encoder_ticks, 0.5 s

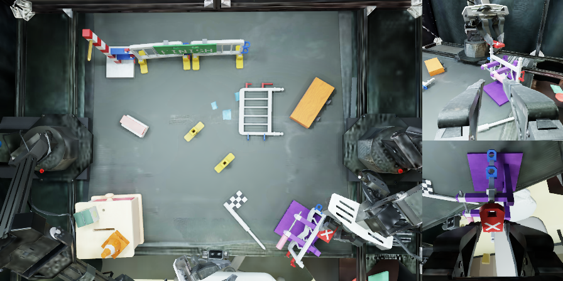R joints 36 -36 49 14 49 153, -192 -272 174, -42 27 -87, -54 -84 0, 29. L joints -51 38 -8 -83 -80 58, -283 -35 190, 44 -90 1, -90 -44 3, 21. Camera 8 -8 853, 2 3 -100, 0 -100 -3
2452,1640,2603,2204,2600,3784,29,1471,2481,1953,1101,1133,2706,21

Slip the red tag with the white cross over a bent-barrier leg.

2444,1654,2622,2215,2583,3766,0,1471,2480,1953,1101,1133,2706,22
